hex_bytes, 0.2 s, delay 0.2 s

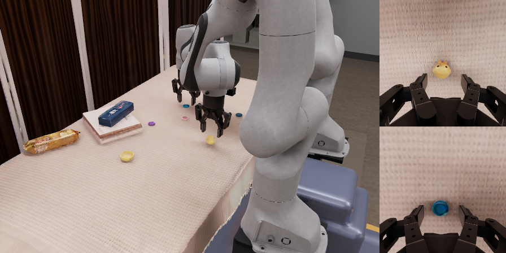R -9 685 1408, 0 100 0, 89 0 -45, 56. L 85 654 1093, -2 100 -1, 83 1 -55, 58. Camera 715, 0 50 86, 100 -1 0

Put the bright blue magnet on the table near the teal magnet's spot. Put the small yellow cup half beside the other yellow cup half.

8008008008008008005758017FE82F800800800515
